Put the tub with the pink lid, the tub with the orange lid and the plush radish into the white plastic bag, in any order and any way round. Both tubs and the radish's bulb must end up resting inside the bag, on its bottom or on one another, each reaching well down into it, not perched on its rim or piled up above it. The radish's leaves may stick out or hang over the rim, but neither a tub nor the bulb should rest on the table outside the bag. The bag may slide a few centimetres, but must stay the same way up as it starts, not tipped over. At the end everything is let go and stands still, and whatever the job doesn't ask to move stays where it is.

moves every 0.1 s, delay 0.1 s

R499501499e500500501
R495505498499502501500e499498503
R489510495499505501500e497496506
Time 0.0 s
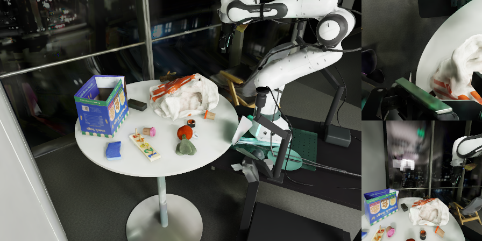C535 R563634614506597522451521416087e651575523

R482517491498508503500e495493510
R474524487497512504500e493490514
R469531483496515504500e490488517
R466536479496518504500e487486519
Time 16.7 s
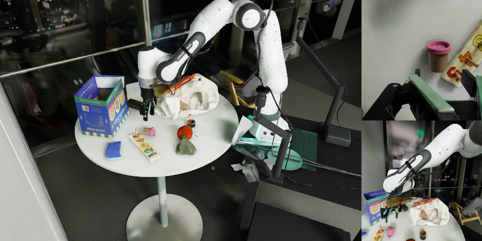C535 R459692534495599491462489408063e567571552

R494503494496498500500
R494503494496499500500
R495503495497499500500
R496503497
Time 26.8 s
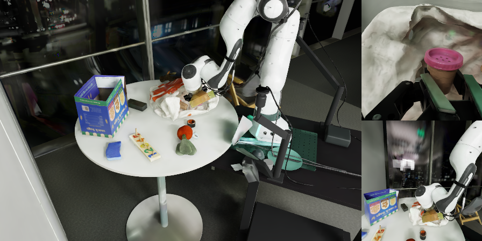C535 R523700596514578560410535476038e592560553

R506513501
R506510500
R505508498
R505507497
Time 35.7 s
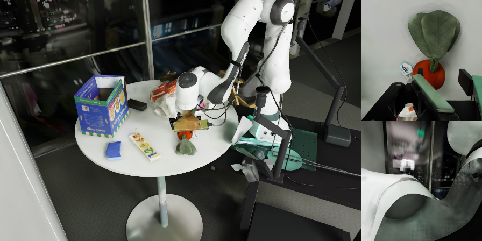C535 R503691506496594534401500489056e587562540

hold
R501499501
R501499501
R501499501
R501499501
R501512508
R500523513500501500500
R501526513
R502531512
R502531510
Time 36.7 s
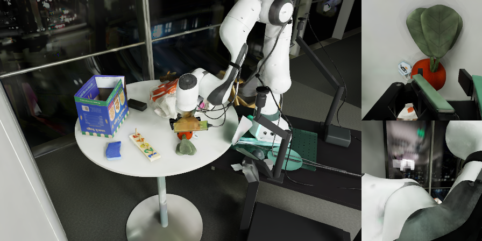C535 R503695509495594535401499489056e585562541

R501529508
R501526507
R501521505
R501518504
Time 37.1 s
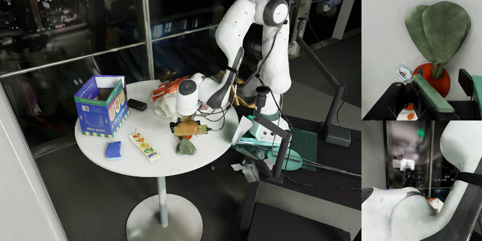C535 R503702511496594535401500489056e581564541

R501516504
R501515504
R501515504
R501515504
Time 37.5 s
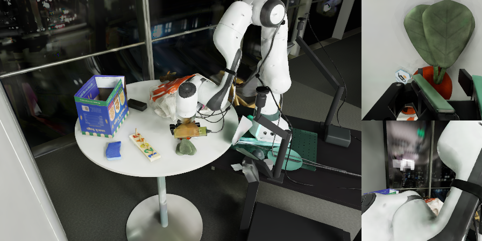C535 R503705512496594535401500489056e579565541

R501514504
R502512503
R502509502
R502507501
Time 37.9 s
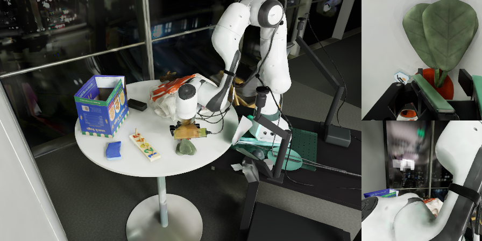C535 R503707513496594535401500489056e577565541

R501506501
R501506501
R501506501
R502506501
R502504501
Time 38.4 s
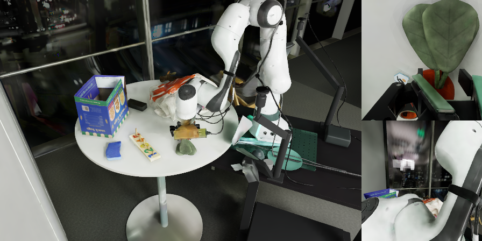C535 R503708513496594535401500490056e577566541

R501502500
hold
hold
hold
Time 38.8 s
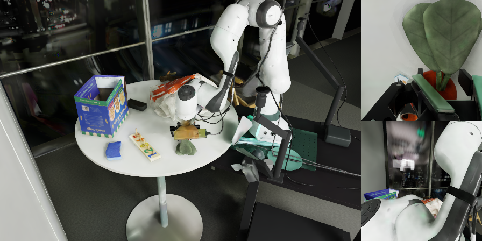C535 R503709514497594534400500490056e576566542

hold
hold
hold
hold
R500499501500500500460
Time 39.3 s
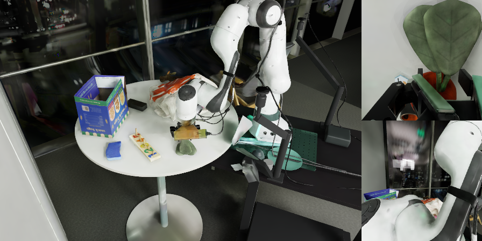C535 R503709513497594534400500490056e576566542

R500499501500500500460
R500499500500500500460
R500499500500500500460
R500499500500500500467
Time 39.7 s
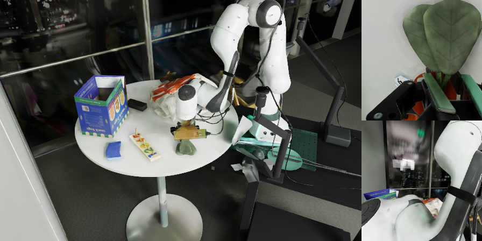C535 R503709513497594534400500490028e576566542

R500499500500500500477
R500499500500500500483
R500499500500500500485
R500499500500500500485
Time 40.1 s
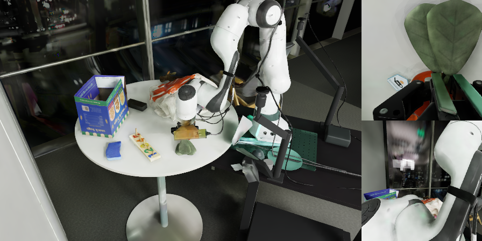C535 R503709513496594534400500490015e577566542

R501487501500500500485
R501476502
R504466509498499500490
R509460516497498500490
R516458529496497500490
R521459537496496500490
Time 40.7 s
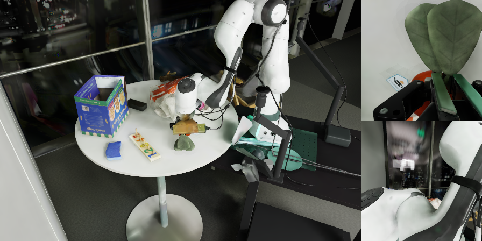C535 R502701515495595532401498490014e583563542

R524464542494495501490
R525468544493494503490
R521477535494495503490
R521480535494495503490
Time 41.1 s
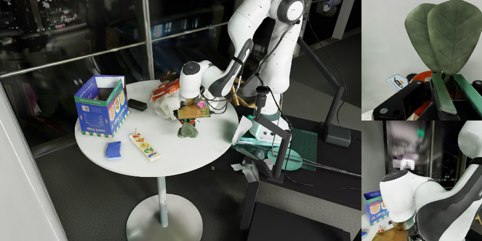C535 R507691527493596527401497485007e601559544

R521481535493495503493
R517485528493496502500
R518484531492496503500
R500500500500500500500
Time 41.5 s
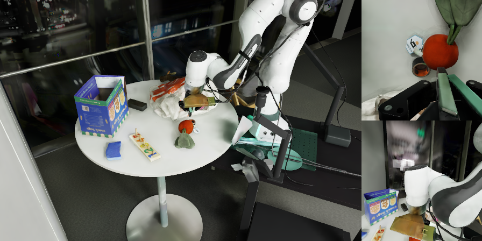C535 R510687536490597523402494482000e613558544

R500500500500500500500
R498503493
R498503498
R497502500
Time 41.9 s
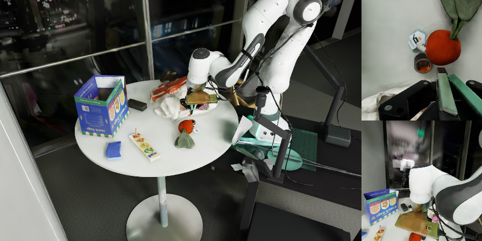C535 R512686537489597523402493481000e616559544

R497502500
R497502499
R497502499
R491506486501504498540
R486509473503508497540
R485509471504508496540
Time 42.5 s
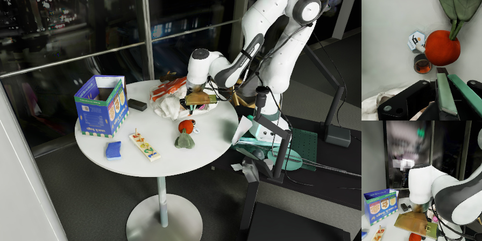C535 R511686536489597523402493483007e614559544

R485510470505509495540
R485509474506509495534
R486508477506509495525
R488507480505509496515
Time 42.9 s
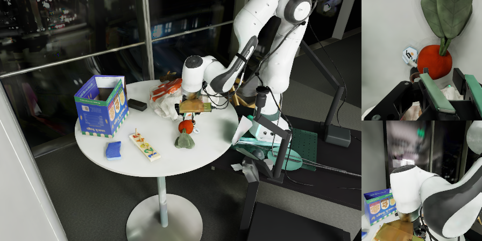C535 R507689526494596528400497492049e603559543

R491505485504507496507
R492504489504505497500
R494502491504504497500
R495501491503503498500
